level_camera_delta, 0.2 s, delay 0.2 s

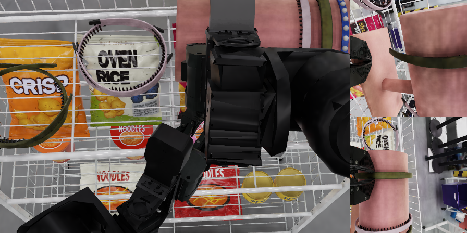R 51 571 318, 2 77 63, 100 0 -3, 12. L 64 755 326, 46 32 83, 88 0 -48, 0. Camera 772, 0 93 37, 100 0 0

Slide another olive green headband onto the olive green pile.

R447499502500500500488 L497510496498500502500
